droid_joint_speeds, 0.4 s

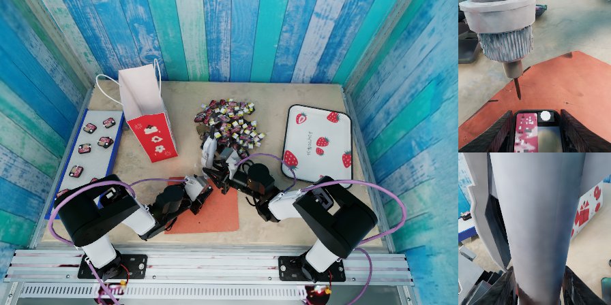R joints 41 100 27 65 -22 9, 283 18 133, 46 88 -11, 85 -48 -21, 32. L joints -48 106 17 64 -2 0, 255 31 15, 63 -65 -44, -72 -70 0, 37. Camera -45 -38 839, 47 -1 -88, 1 -100 2

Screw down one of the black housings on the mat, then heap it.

[0.01, 0.10, -0.06, 0.03, 0.02, -0.01, 1.00, 0.00, 0.00, 0.00, -0.01, 0.00, 0.00, 0.62]
